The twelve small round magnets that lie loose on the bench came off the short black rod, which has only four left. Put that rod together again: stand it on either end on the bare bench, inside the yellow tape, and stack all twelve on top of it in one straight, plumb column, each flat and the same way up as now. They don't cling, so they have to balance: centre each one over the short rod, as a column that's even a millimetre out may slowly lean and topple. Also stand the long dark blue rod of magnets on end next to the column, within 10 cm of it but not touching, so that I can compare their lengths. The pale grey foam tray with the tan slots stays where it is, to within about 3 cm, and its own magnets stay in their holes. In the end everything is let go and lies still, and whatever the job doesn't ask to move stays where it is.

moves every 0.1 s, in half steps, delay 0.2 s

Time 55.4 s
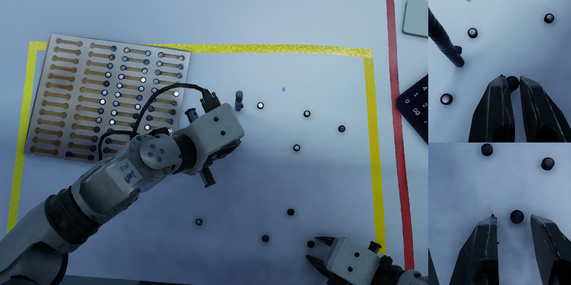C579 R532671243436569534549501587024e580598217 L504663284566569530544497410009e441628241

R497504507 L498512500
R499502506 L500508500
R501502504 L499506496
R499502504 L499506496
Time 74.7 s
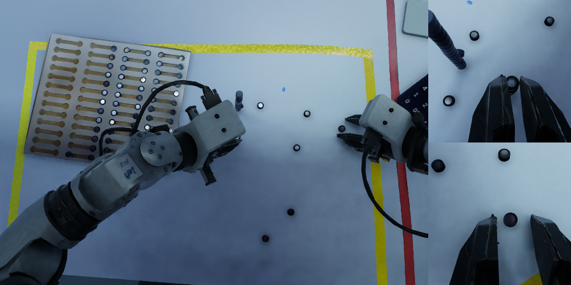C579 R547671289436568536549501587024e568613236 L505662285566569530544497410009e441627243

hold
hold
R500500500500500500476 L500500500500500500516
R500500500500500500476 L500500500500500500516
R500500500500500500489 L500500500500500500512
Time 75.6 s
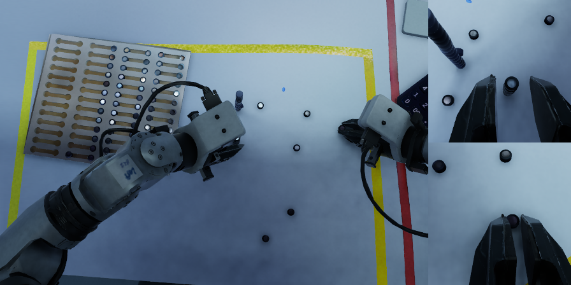C579 R546671289436568535549501587009e568614236 L504662285565569530544497410024e441627243

R498488498 L496500499
R494478499 L493498497
R492470497 L489496495
R490470497 L491494495
R480474499 L492494497
R469482496 L492494497
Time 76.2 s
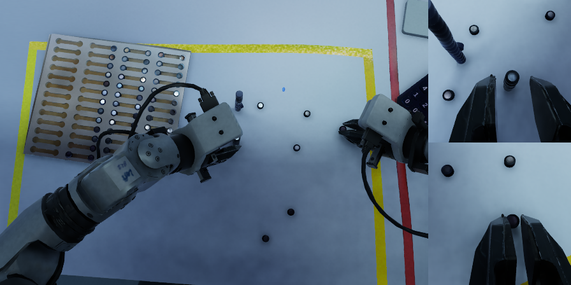C579 R546669289437569534548500588009e570611235 L503663284565570530544497410024e441627242

R465486495 L490494497
R467486495 L492494497
R467488493 L492494497
R467488495 L492494497
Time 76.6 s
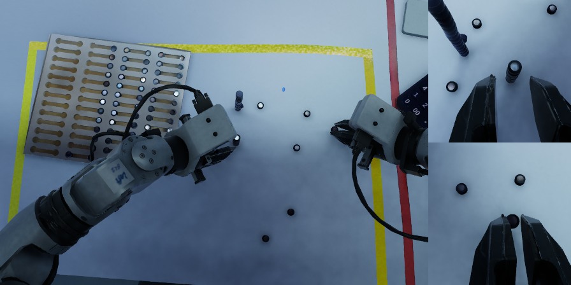C579 R542666288436569534548500588009e573608234 L501662284564570530544498410024e439627241

R467488495 L492494499
R471488496 L494494499
R471488496 L494496501
R471488494 L495498505
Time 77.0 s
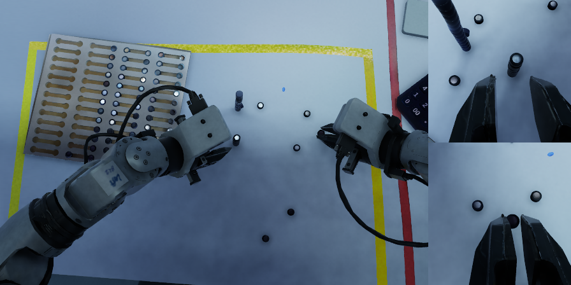C579 R536665286436569534548501588009e573606233 L500662283564570531544498410024e437626240

R469488494 L493500509
R467488495 L490502512
R465486495 L490502512
R467488493 L492500511
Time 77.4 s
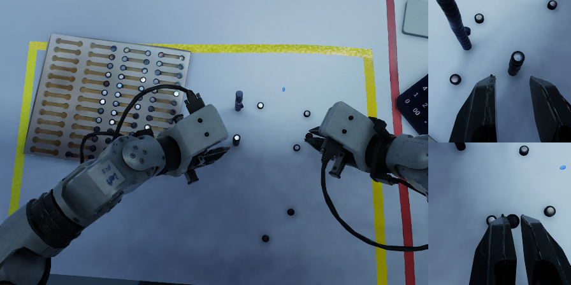C579 R531664285437569534548500588009e574605233 L499662284565569530544497410024e437626240

R467488493e499506496 L492500513
R471488494 L492500511502498502500
R469486496 L490502514
R467488497 L490504516
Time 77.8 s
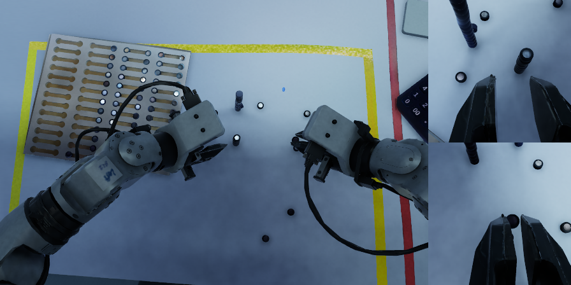C579 R525663283437569534548501588009e574605233 L498663285566569530544496410024e437626240

R465488495 L488506518
R467488497 L490504518
R469488496 L492502517
R471488496 L492502515
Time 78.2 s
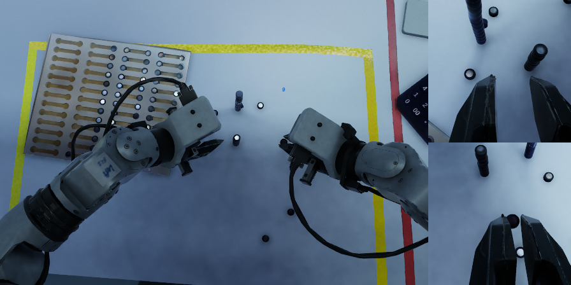C579 R521662282437570534548500588009e573606234 L497664287565570530545497411024e437625241

R473488496 L494500513
R475488495 L496500513
R477490497 L496500513
R481490497 L497498510
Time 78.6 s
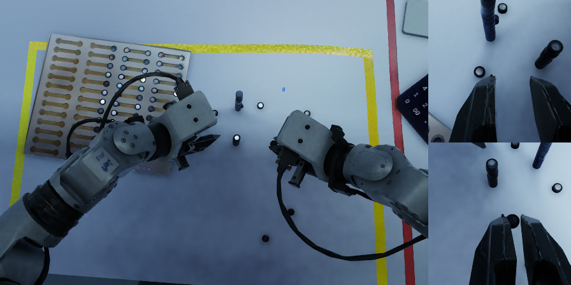C579 R517661281437570535548500588009e573606235 L495665289565570530545497411024e437625241

R482490499 L497498510
R482490501 L497498510
R480492501 L496500513
R482492501 L496500513
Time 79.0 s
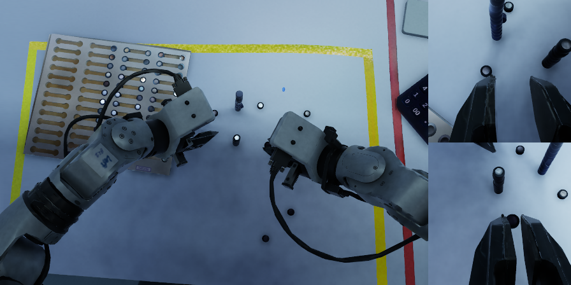C579 R515661281437570535548500588009e572607235 L495666290565570530545497411024e437625242

R482492501 L496500513
R482492501 L498500512
R482492501 L498500514
R482492501 L496498515
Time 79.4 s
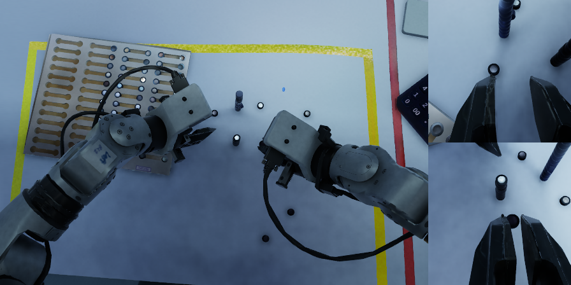C579 R513660281437570535548500587009e571607236 L494667292565570530545497411024e438625242

R482492499 L496500513
R482492499 L496500513
R482492499 L496498513
R484492500 L497496510
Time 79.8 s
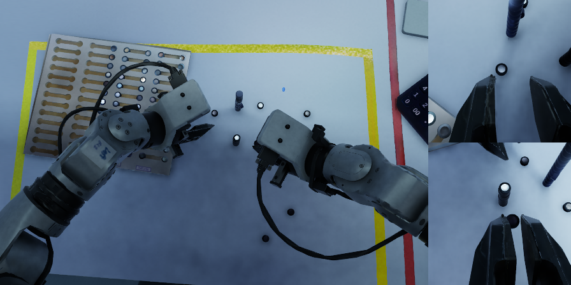C579 R511660281437570535548500587009e570608237 L493667294565570530545497411024e438625243

R488492500 L499496508
R490492499 L501496506
R492492499 L501494504
R492492499 L501494504
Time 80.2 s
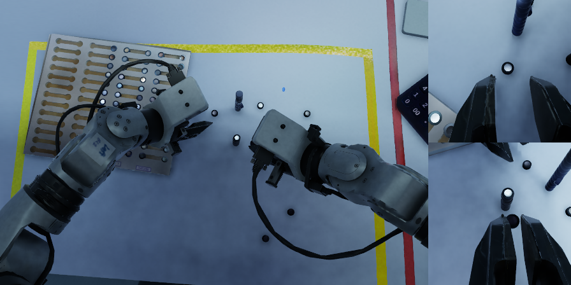C579 R510660281437570535548500587009e570608238 L492668295565570530545497411024e438624243

R494492499 L503494504
R496494501 L501494504
R498496500 L500496502
hold
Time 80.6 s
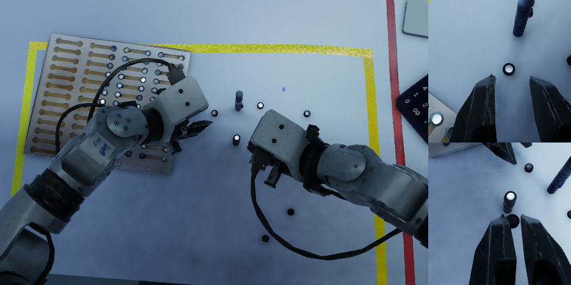C579 R509659281437569534548500588009e570608238 L492667295565570531545497411024e439624243

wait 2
R496502503 L503504504
R493502505 L507508505
R489502508 L509510505
R491504507 L507512503
R493504507 L507512503
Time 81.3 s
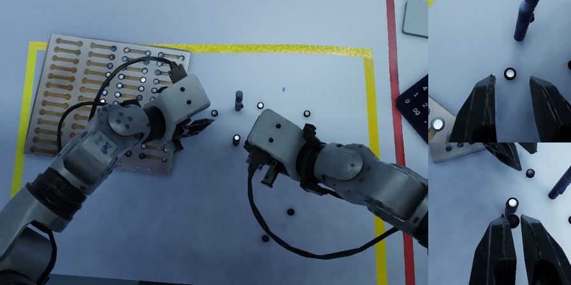C579 R508659281436569534548500588009e569609239 L493668296565569531545497411024e439625244

R495504505 L507512503
R493504505 L506512501
R493506505 L504512499
R493506505 L504510501
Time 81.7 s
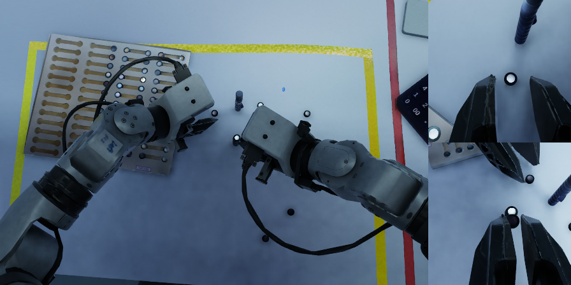C579 R506659283436569535548500588009e568609240 L495669296565569531545497411024e441625244

R493506507 L504510501
R493506507 L504510501
R495506505 L504508499
R498508502 L502508500
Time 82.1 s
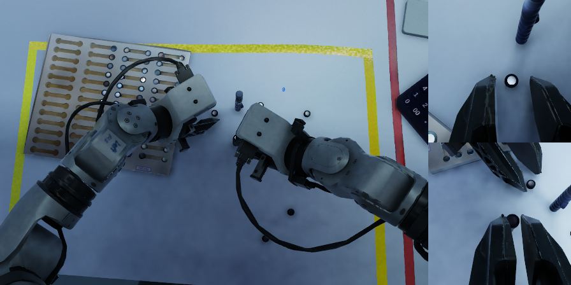C579 R504659283436568535548500588009e567610241 L495670297565569531545497411024e442626245

R500510502 L502508500
R502510502 L502508498
R500506502 L502506498
R500504500 L502506498
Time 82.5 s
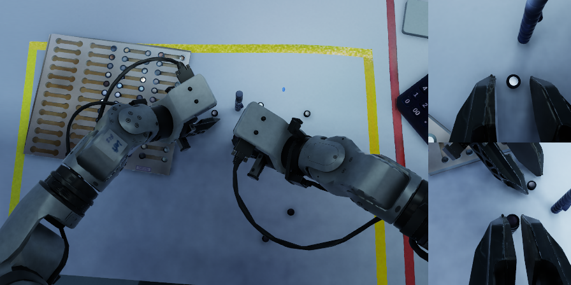C579 R504660284436569534548501588009e566611242 L495671297565569531545497411024e442626245

R500504500 L502506498
R502504500 L501504496
R502504500 L502504498
L502502498
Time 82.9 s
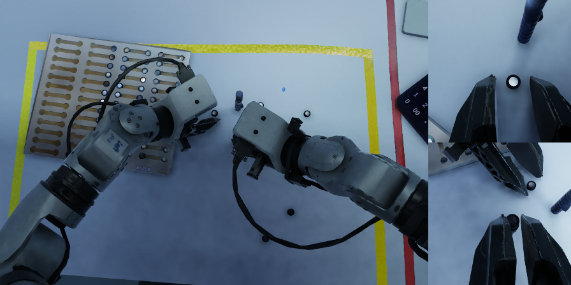C579 R503660284436569535548501587009e566611242 L495671297565569531545498411024e443626245

hold
hold
hold
R500502498500502500517 L498502498500500500475
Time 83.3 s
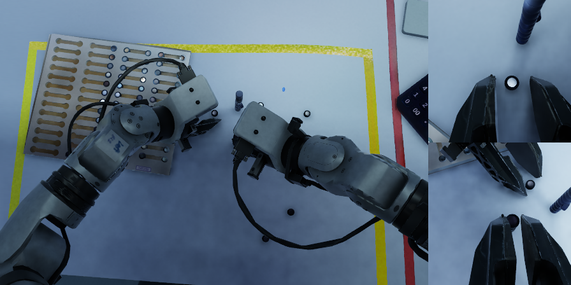C579 R504661284436569535548500587009e566611242 L496671297565569531545498411024e443626245

R500500500500502500517 L498502498500500500475
R498500498500500500512 L498502500500500500490
R498498498 L498502500500500500492
L498502500500500500492
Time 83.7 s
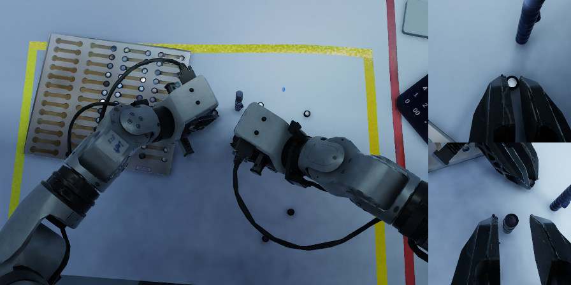C579 R504661284437569535549500587023e566611241 L496671297565569531545498411009e443626245

L498502498500500500492
hold
R509498495 L498492500
R521496489 L498484498
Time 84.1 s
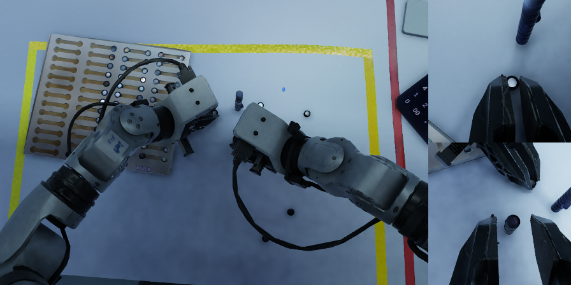C579 R504661284437569535549500587024e566611241 L496671297566569531545498410009e442626245

R528496484 L500478498
R524494482 L502472502
R520496481 L507472495
R517500477 L507470491
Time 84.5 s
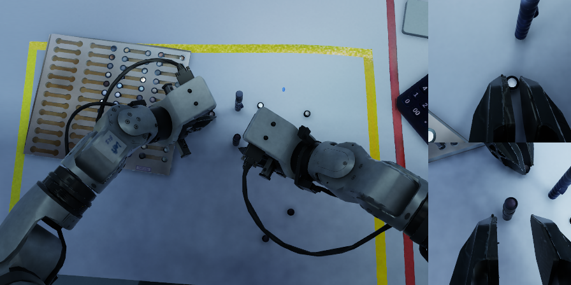C579 R507661282438570535549500587024e568610239 L495671296564570530544498410009e442626245

R519504475 L506470487
R518504473 L506474483
R519506475 L505476481
R518506473 L505474481
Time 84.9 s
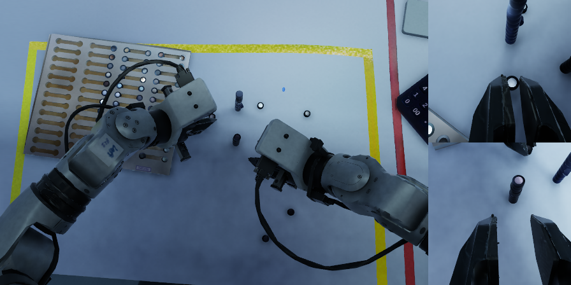C579 R511661278437569535549501587024e571608235 L495667294564570530544498410009e439625244

R517506475 L506476485
R517506475 L506478485
R516508473 L506480485
R520510471 L504482483
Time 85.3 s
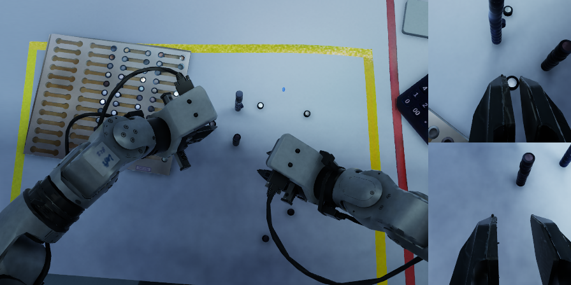C579 R514662274437569535549501587024e574607231 L495664290564570530544498410009e437625242

R520510471 L506480483
R518508471 L504482483
R518508469 L506482483
R518510469 L504482483
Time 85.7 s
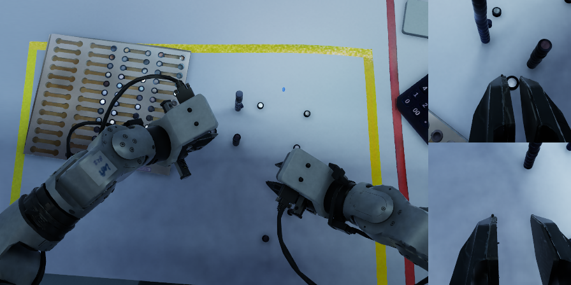C579 R518663269437569535549500587024e576605228 L496662287564570530544498410009e436625241

R518510471 L504482483
R513508478 L503486490
R513506478 L505488495
R513508478 L506492499
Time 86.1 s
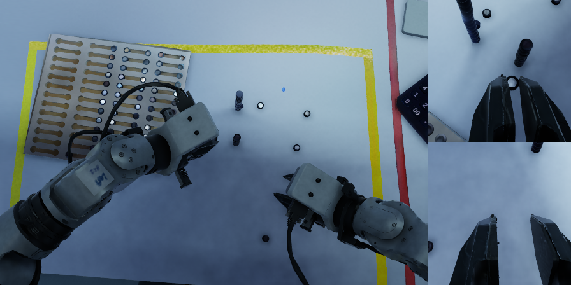C579 R520664265436568536549500587024e577604224 L496660284565570530544498410009e435625239

R515510476e505500477 L506492499
R513510476e505500477 L508490499
R514506482 L510490499
R512504484 L510490499
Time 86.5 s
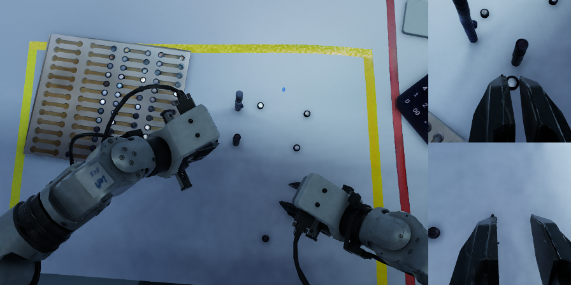C579 R523665262437569536550500587024e578603222 L496660283564570531545498410009e435625239

R512506482 L510490499
R511506480 L508490501
R511508480 L508490501
R512510482 L508490501
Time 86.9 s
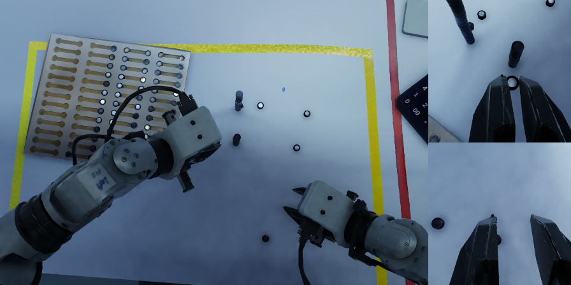C579 R524665260436568537549499587024e579603220 L497660282564570531545498410009e435625239

R512510482 L508490501
R514510482 L508490501
R513510480 L508490501
R511510480 L510488501
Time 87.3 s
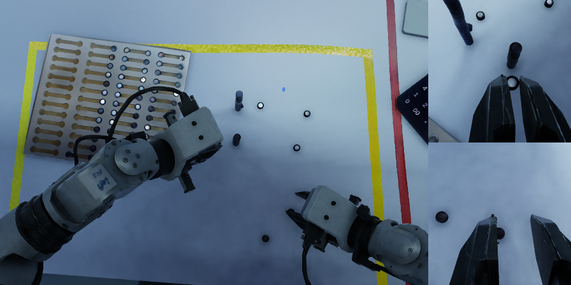C579 R525665259436568537549499587024e579602219 L497660282564570531545498411009e435625239

R511510480 L508492499
R513510480 L506494499
R513512480 L504496499
R513512480 L504496499
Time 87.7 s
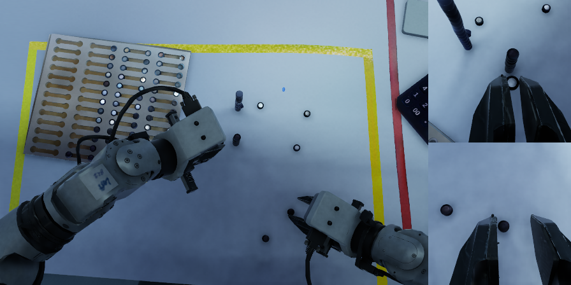C579 R526666257436567536549499587024e579602218 L498658282565570531544498410009e436625240

R512510482 L504496499
R510510486 L504498499
R508508487
R508510487
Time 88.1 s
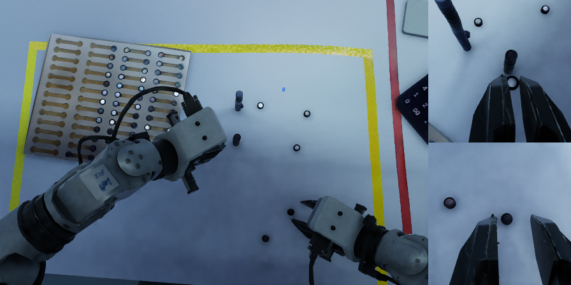C579 R527666256436567536549499587024e579601217 L498658282565570531544498410009e436625240

R506508487
R506508487
R505506491
R503504495
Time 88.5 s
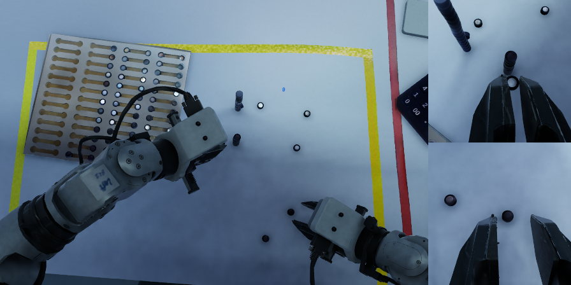C579 R527666256436568536549499587024e579601217 L499658282565570531544498410009e436625240

R504502497
hold
hold
hold
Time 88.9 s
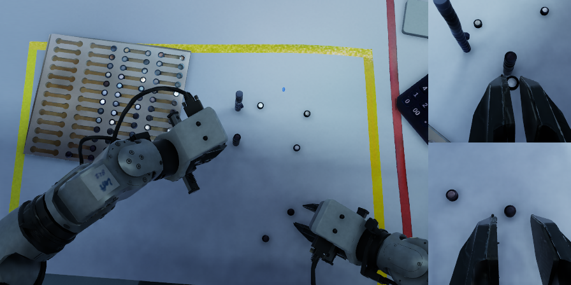C579 R528667255437569536549500587024e580601217 L499658282565569531544498410009e436625240

hold
R496506503 L505500503
R492508503 L509500505
R491510505 L509504507
R491510505 L505508505
R491508507 L505508505
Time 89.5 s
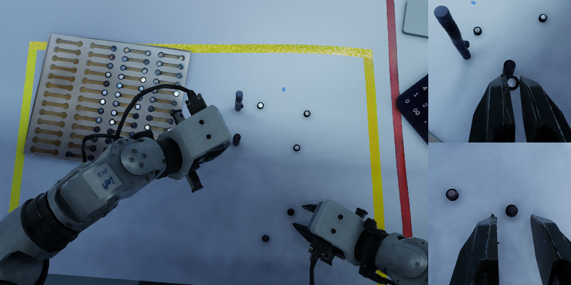C579 R527668255436569535549500587024e579602217 L500657283566568531544499410009e437626240

R493508507 L505508503
R493506505 L505508503
R495506505 L505508505
R493506505 L507508505
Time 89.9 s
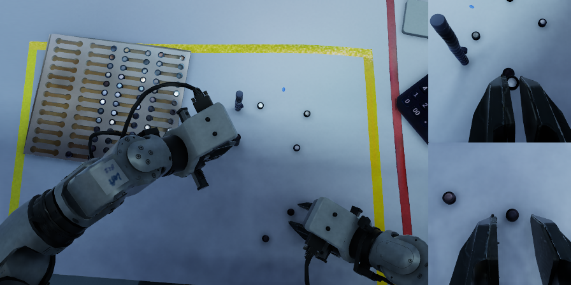C579 R526670255437569535549500587024e579604217 L502657283566568531544498410009e439626242

R495506505 L505510505
R495504505 L503510506
R495504505 L503508506
R495504505 L501510504
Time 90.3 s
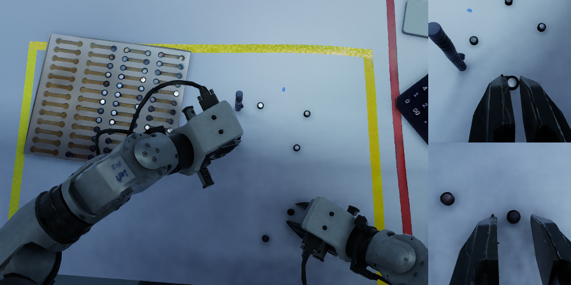C579 R525671255437569535549500587024e578605218 L504658284566568530544497410009e440626243

R495506505 L499514504
R497504505 L496512503
R498502502 L498508500
L498506500
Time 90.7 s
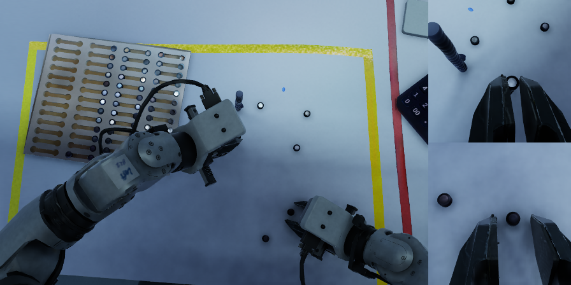C579 R525671256437569535549500587024e578606218 L505659284566569530544497410009e441626243

L498506498
L498506498
L498504500
hold
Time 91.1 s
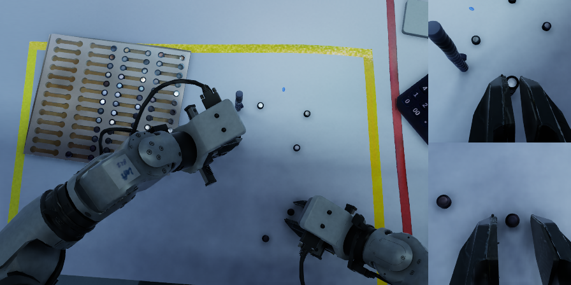C579 R525671256436568536549500587024e578606218 L504659285566569531544498410009e441627243

hold
hold
hold
R500502500500500500476 L500500500500500500517
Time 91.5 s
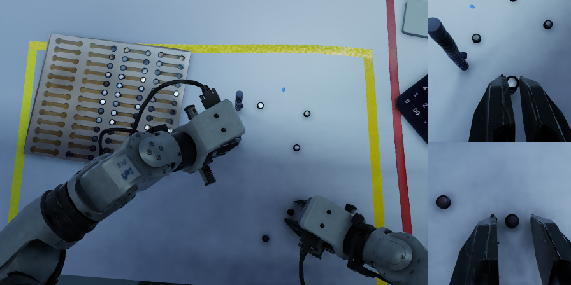C579 R525671256436568536549500587024e578606218 L504660285565569531544498410009e441627243

R500502500500500500476 L500500500500500500517
R499502496498500500488 L500500500500500500512
R499502496498500500492
R499502496498500500492
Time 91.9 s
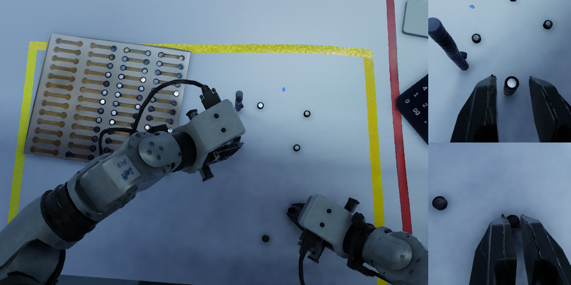C579 R525671257437568537549499587009e578607218 L504660285565569531544498410024e441627243

R499502496498500500492
hold
R500496498 L489498493
R500490498 L478496489
R500486498 L474492486
R500484502 L480488491
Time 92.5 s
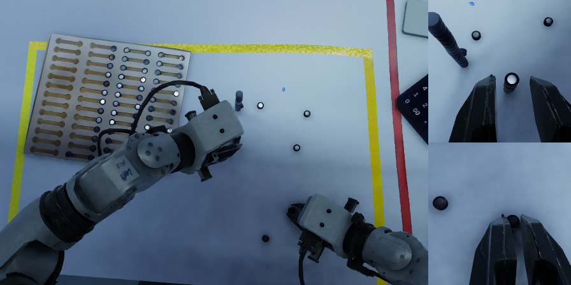C579 R525671256437569536549499587009e578606218 L503660284565570531545498411024e440627242

R495480509 L480492491
R492474513505502503492 L477494491
R492472517505502503492 L472496490500498498500
R491470521507502505492 L472496490
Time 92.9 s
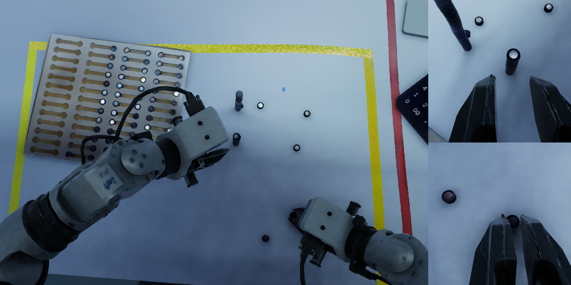C579 R525671255438570534548501587009e578605218 L499660283564570531545499411024e437626240

R491470521507502505492 L472496490
R491472520505500503492 L477494493
R489476522505500503492 L479494493502498498500
R488478526505502503492 L477496491
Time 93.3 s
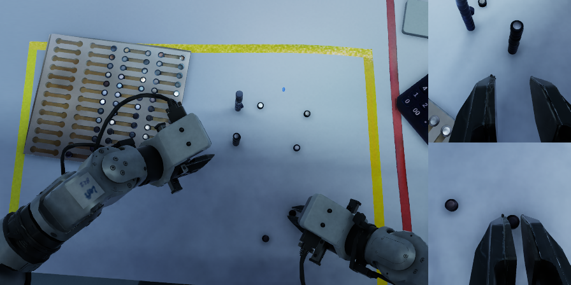C579 R525669256437570534549501587009e579603218 L493661280564570531546498411024e432624236

R488480526505502503492 L470498490500496500500
R484478527507500505492 L470498490
R484478527507500505492 L470498490502498498500
R484478529507500505492 L471498492
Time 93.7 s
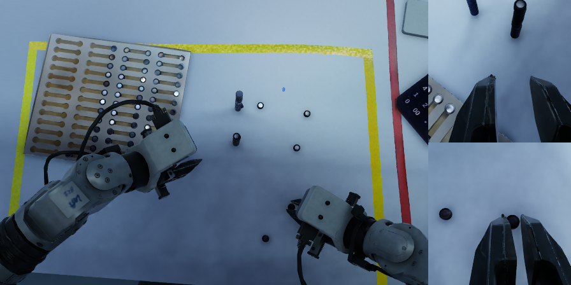C579 R524667258438571534549501587009e579603220 L488661278563570533547498412024e428623232

R484478529505502505492 L471496494502498498500
R485480524505502505492 L479494497
R487480524505502503492 L477496495502496500500
R486480526507500503492 L475498493
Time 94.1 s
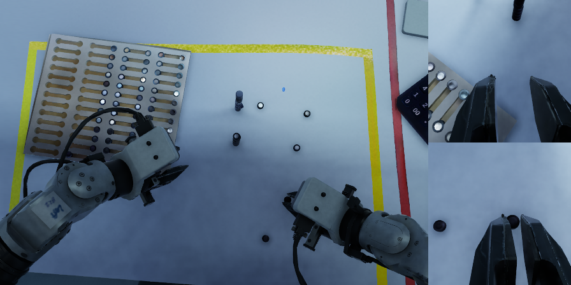C579 R522666261438571534549501587009e578604221 L483662276563570533548497412024e425620228

R484478529507500505492 L469500492
R484478529507500505492 L469498492
R486478530505502505492 L467500495502496500500
R486478532505502503492 L465500495
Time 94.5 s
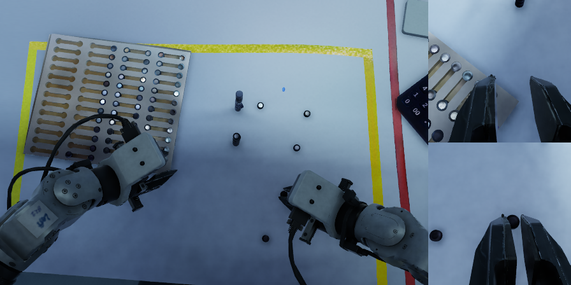C579 R521665263438571534548501587009e578604223 L479662275563570534549498413024e423619225

R486478532507502503492 L467500495
R490480526507502503492 L473498498
R490482526507502503492 L473498498502496500500
R488480530507502505492 L469500496
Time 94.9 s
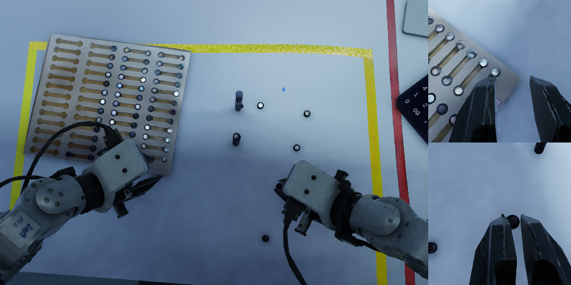C579 R519664266438571533548502588009e577605225 L473663273563569535550497414024e420615220

R487478534507502505492 L465502493
R486476532507502505492 L465500495502496502500
R486476532507502503492 L463500495
R486476532507500503492 L463500495
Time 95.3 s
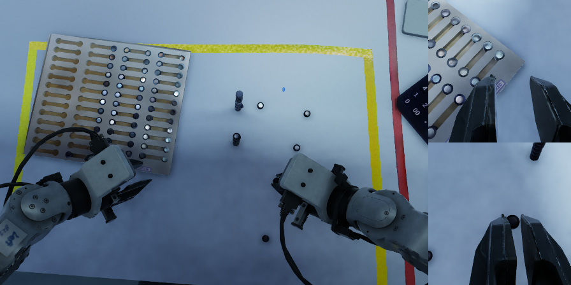C579 R518663268438571533549502587009e576605227 L469663271563569536552497415024e419613217

R486476532507502503492 L463502495502496500500
R488478528507502505492 L473500496
R488478526507502505492 L471500498
R488478530509502505492 L467500497500496502500
